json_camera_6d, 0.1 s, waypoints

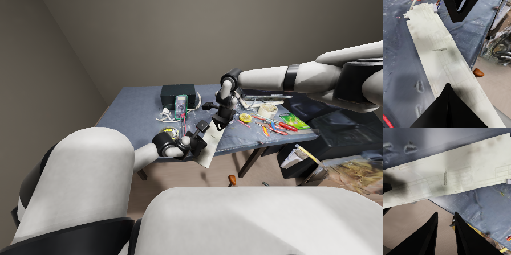R 142 2 599, 0 68 73, 64 -56 53, 23. L 55 73 590, 60 7 80, 64 56 -53, 0. Base. Camera 548, 0 -68 -73
{"right": {"position": [0.142, 0.002, 0.599], "rotation": [-0.770, -0.468, 0.435, 0.639, -0.562, 0.526], "gripper": 0.023}, "left": {"position": [0.055, 0.073, 0.590], "rotation": [0.490, -0.822, -0.291, 0.636, 0.565, -0.526], "gripper": 0.000}, "base": [0.000, 0.000, 0.000]}

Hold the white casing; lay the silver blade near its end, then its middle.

{"right": {"position": [0.141, 0.002, 0.600], "rotation": [-0.777, -0.460, 0.429, 0.629, -0.564, 0.535], "gripper": 0.024}, "left": {"position": [0.055, 0.073, 0.590], "rotation": [0.494, -0.820, -0.289, 0.638, 0.568, -0.520], "gripper": 0.000}, "base": [0.000, 0.000, -0.001]}
